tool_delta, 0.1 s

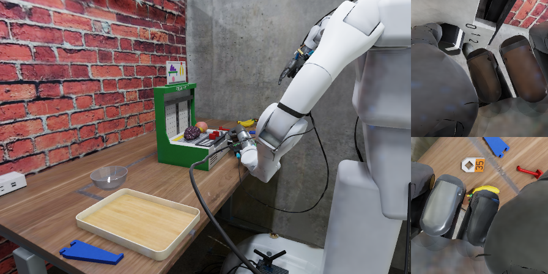R 453 93 1455, -49 82 -29, -16 -42 -89, 94, tips -33 -104 249, -34 -216 249, -3 -137 150, 18 -140 143, 34 -152 127. L 122 362 1134, -60 40 70, 15 -80 58, 30, tips -45 147 237, -45 185 237, -19 146 142, 0 150 132, 19 159 122. Camera 418, 0 28 96, 100 0 0

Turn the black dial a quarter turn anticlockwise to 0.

R500500500 L496503500500500500512t499498501i500501500
